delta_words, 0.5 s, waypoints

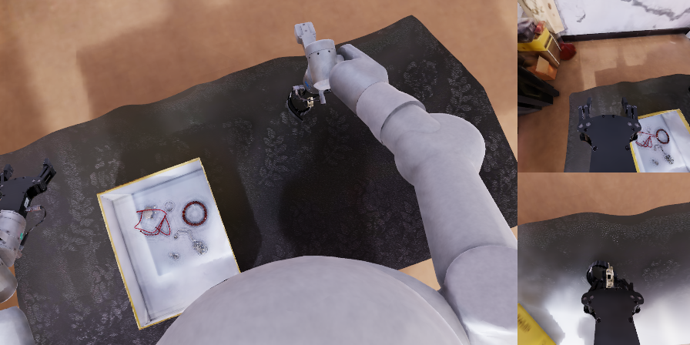R 125 1159 408, -1 99 10, 98 -1 19, 16. L -452 929 177, -11 60 79, 99 -2 16, 69. Camera 1194, 0 98 18, 100 0 0

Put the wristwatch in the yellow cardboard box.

R right 1 down 1 near 1 tipaway 0 close 12 L right 0
